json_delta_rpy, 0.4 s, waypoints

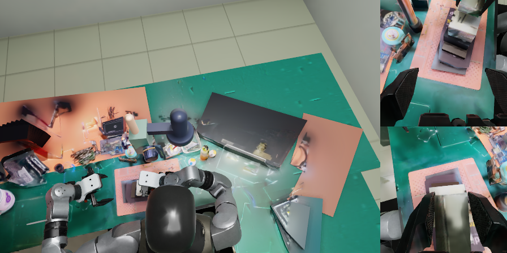R 171 127 120, 9 77 -63, 99 -12 -1, 37. L 163 246 136, 23 -65 -72, -94 -35 2, 81. Camera -19 -32 1066, 40 -2 -91, -3 -100 1

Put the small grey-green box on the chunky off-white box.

{"right": {"position": {"x": 2.9, "y": 25.7, "z": -17.2}, "rotation": {"roll": -2.8, "pitch": 0.3, "yaw": 0.3}, "grip": 0.14}, "left": {"position": {"x": 0.0, "y": 0.0, "z": 0.1}, "grip": 1.00}}
